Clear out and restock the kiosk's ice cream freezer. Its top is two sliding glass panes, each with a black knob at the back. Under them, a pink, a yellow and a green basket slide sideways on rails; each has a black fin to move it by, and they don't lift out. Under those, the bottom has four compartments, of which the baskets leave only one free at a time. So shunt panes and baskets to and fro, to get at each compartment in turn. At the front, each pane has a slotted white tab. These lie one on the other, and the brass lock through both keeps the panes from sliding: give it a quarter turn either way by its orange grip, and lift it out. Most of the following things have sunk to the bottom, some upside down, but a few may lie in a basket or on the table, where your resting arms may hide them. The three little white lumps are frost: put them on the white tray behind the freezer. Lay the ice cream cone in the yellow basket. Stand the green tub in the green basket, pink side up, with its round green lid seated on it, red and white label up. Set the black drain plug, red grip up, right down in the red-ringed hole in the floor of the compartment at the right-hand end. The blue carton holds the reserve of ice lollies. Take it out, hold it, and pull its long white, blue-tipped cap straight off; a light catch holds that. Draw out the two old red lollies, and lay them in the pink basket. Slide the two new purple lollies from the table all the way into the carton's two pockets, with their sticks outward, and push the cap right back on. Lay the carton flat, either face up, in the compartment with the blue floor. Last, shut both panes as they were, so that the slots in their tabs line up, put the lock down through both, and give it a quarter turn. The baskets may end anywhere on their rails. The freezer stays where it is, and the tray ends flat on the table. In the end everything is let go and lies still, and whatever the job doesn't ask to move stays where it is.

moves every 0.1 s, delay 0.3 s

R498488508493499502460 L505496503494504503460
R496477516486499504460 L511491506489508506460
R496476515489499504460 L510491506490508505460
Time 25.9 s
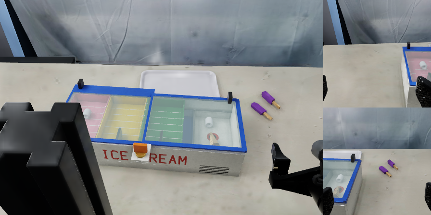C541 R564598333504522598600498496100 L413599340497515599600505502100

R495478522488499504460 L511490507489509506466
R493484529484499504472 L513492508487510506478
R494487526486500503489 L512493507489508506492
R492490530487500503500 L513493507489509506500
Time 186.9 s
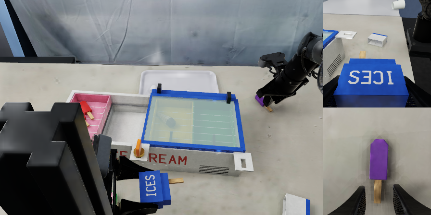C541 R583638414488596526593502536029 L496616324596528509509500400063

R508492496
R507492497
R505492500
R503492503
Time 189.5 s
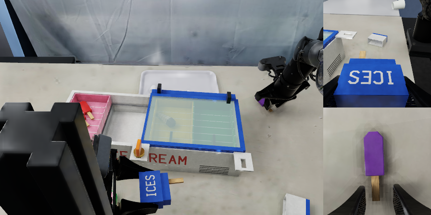C541 R584641413493596525596499529029 L496616324596528509509500400063

R497507499
R497507499
R497507498
R498506499
R499503499
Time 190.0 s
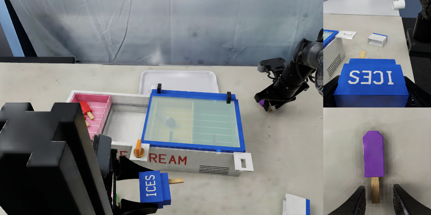C541 R584642413494597525596499529029 L496616324596528509509500400063

hold
hold
hold
R500500500500501500471
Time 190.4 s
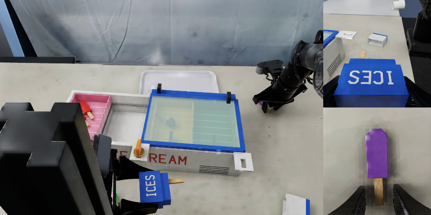C541 R583643413494597524596499529029 L496616324596528509509500400063

R500500500500501500471
R500500500500501500486
R500500500500500500493
R500500500500500500493
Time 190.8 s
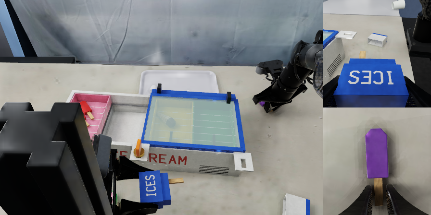C541 R583643413494597524596499528012 L496616324596528509509500400063

R500500500500500500493
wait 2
R501479497
R501458495
R491443493502494499493
R482434495505488498493
R473437491507483498493
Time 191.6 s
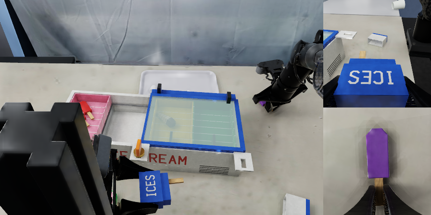C541 R583642413494597524596499528008 L496616324596528509509500400063

R465441488508478497493
R462450476506477497493
R460458467504477498493
R464469462502479499493
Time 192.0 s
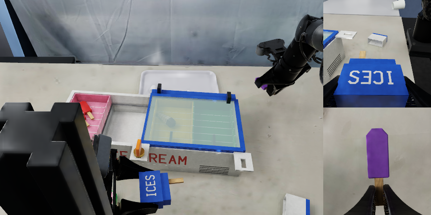C541 R579625411494596527593496536008 L496616324596528509509500400063

R469476462501481499493
R473481465500484500493
R475485464500486500493
R476488462499486500493
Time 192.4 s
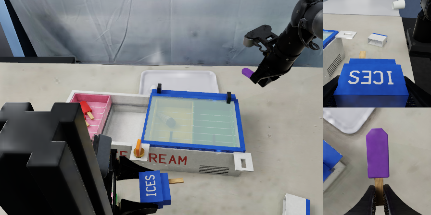C541 R568611403490595530581490558008 L496616324596528509509500400063

R477489462499487500493
R477492461499486501493
R477494459499486501493
R479495460498487501493
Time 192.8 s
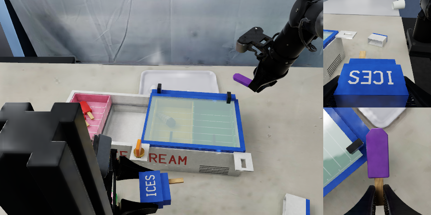C541 R560606390487595528569488571008 L496616324596528509509500400063

R479496460498487501493
R479497459498486501493
R480499459498486501493
R480500458498486501493
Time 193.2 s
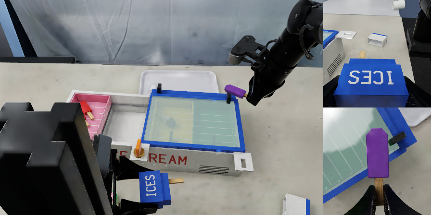C541 R554605378484596525558489581008 L496616324596528509509500400063

R481501457498486501493
R481502458498487501493
R482503458498486501493
R482504457498486501493
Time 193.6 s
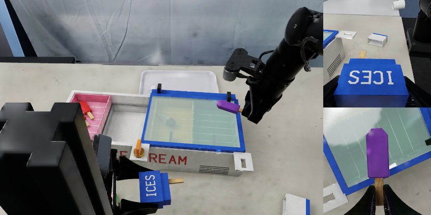C541 R548605365481596521546490588008 L496616324596528509509500400063

R483504458498485501493
R484506457498485502493
R485507456497484502493
R485507457497484501493
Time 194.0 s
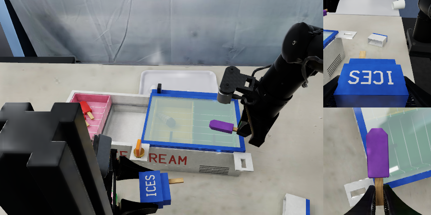C541 R544606354480596517534490594008 L496616324596528509509500400063

R486507456498483501493
R487507457498484501493
R489507460498485501493
R491504471498489502493
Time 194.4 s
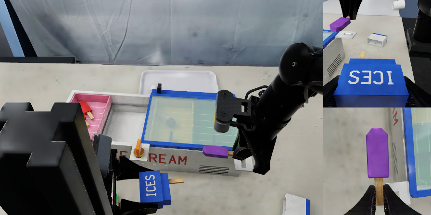C541 R539609340477597511516492598008 L496616324596528509509500400063

R488503480498492502493
R484502485498494502493
R482501487498496502493
R484501489498498502493
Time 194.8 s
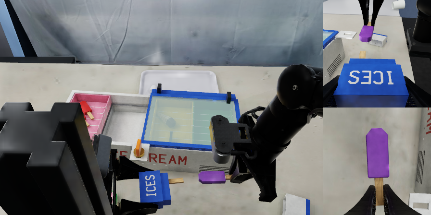C541 R536612329476597507501493600008 L496616324596528509509500400063

R486500492
R488500494499500502493
R489500494
R489501494499499501493
